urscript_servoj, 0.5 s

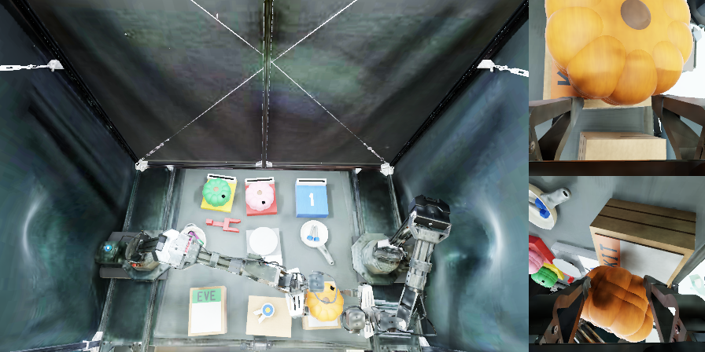R joints 74 -17 42 -43 77 82, -175 -275 171, 27 61 -75, -94 -2 -35, 62. L joints -13 35 -29 -11 45 -16, -176 -153 161, -27 -57 -77, -94 -1 34, 65. Camera -227 4 1244, 44 0 -90, 1 -100 1
servoj([1.2978, -0.3036, 0.7272, -0.7463, 1.3517, 1.4281]) # right
rq_move(10) # right
servoj([-0.2239, 0.6021, -0.5083, -0.1858, 0.7813, -0.2729]) # left
rq_move(0) # left

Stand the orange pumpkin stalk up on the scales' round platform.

servoj([1.0908, -0.3728, 0.7476, -0.8117, 1.2635, 1.2927]) # right
rq_move(12) # right
servoj([-0.1422, 0.4282, -0.2943, -0.2482, 0.6805, -0.1773]) # left
